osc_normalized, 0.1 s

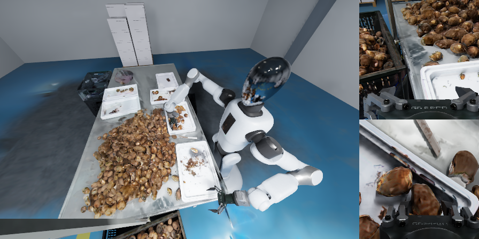R 390 -367 27, -9 13 -99, 82 57 0, 53. L 305 331 142, 79 -22 -57, -26 -96 2, 102. Camera 501 427 1052, -14 -66 -74, -98 21 0

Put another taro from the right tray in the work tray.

[0.003, 0.001, 0.013, 0.000, 0.000, 0.000, 0.77, 0.000, 0.000, 0.000, 0.000, 0.000, 0.000, -1.00]
